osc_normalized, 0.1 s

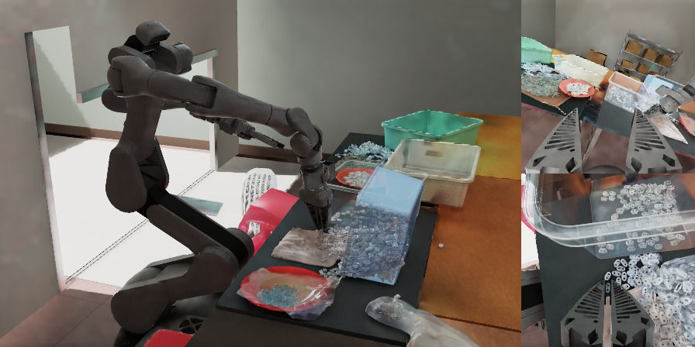R 609 -45 17, 10 29 -95, 95 -31 0, 11. L 359 247 179, 94 -3 -35, 10 -94 33, 119. Camera 1012 -1729 827, -32 88 -34, 94 34 0

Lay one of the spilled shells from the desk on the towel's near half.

[0.000, 0.000, 0.000, 0.000, 0.000, 0.000, 0.96, 0.000, 0.000, 0.000, 0.000, 0.000, 0.000, -0.98]
